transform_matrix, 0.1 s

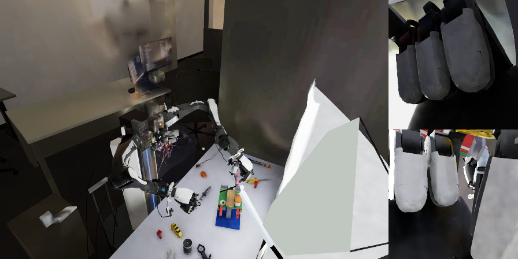R 336 -120 86, 20 56 -80, -93 -15 -34, 15, tips 34 94 73, 35 53 77, 22 77 10, 38 76 -3, 52 74 -17. L 489 145 139, 11 -78 -61, 90 34 -27, 14, tips 33 -88 72, 34 -47 74, 21 -71 12, 36 -70 -1, 51 -70 -13. Camera 782 -809 1092, -45 72 -53, 85 53 0
right matrix: 0.307 -0.929 0.205 0.336 -0.816 -0.146 0.560 -0.120 -0.490 -0.339 -0.803 0.086; gripper: 0.015; thumb: 0.034 0.094 0.073; index: 0.035 0.053 0.077; middle: 0.022 0.077 0.010; ring: 0.038 0.076 -0.003; little: 0.052 0.074 -0.017
left matrix: -0.425 0.898 0.114 0.489 0.517 0.344 -0.784 0.145 -0.743 -0.274 -0.611 0.139; gripper: 0.014; thumb: 0.033 -0.088 0.072; index: 0.034 -0.047 0.074; middle: 0.021 -0.071 0.012; ring: 0.036 -0.070 -0.001; little: 0.051 -0.070 -0.013

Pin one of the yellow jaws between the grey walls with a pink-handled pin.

right matrix: 0.439 -0.868 0.234 0.349 -0.807 -0.266 0.527 -0.107 -0.395 -0.420 -0.817 0.113; gripper: 0.000
left gripper: 0.000; thumb: 0.033 -0.089 0.072
